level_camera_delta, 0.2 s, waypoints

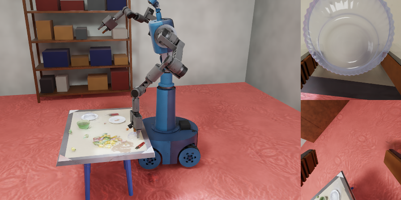R -448 254 2551, -78 63 -6, 35 51 78, 68. L -94 843 1640, 0 100 0, -35 0 94, 65. Base. Camera 865, 0 34 94, 100 0 0

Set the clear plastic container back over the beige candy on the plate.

R500500500 L500500500500500500493
